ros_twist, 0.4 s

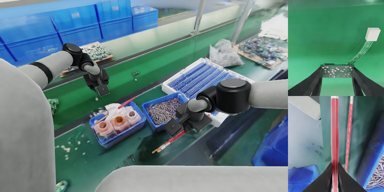R 341 -96 81, 0 0 -100, 82 57 0, 7. L 597 293 48, 17 10 -98, -52 86 0, 43. Base. Camera 63 60 539, 70 1 -71, 1 -100 0

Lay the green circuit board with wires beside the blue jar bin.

right_twist: {linear: {x: 0.000, y: -0.001, z: 0.002}, angular: {x: 0.00, y: -0.01, z: 0.00}}
right_gripper: {position: 0.002}
left_twist: {linear: {x: 0.002, y: 0.004, z: 0.007}, angular: {x: 0.01, y: -0.01, z: 0.00}}
left_gripper: {position: 0.037}
cmd_vel: {linear: {x: 0.000, y: 0.000}, angular: {z: 0.000}}
